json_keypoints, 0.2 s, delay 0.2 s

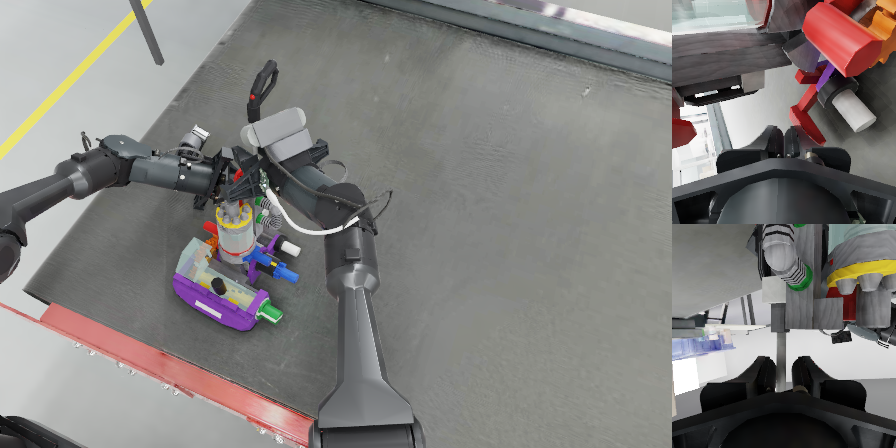R 498 72 207, 45 83 -34, -84 52 16, 13. L 522 109 54, 38 -78 -49, -22 44 -87, 0. Camera 131 -195 760, 46 17 -87, 35 -94 0
{"right": {"points": [444.0, -26.8, 247.3, 512.1, 63.6, 204.0, 484.0, 81.0, 209.2]}, "left": {"points": [476.2, 202.6, 113.7, 519.5, 113.2, 45.6, 523.9, 104.3, 63.0]}}

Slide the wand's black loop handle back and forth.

{"right": {"points": [444.0, -26.8, 247.3, 512.0, 63.7, 204.0, 484.1, 81.0, 209.2]}, "left": {"points": [462.8, 225.1, 150.9, 506.6, 136.0, 82.8, 510.9, 127.1, 100.2]}}
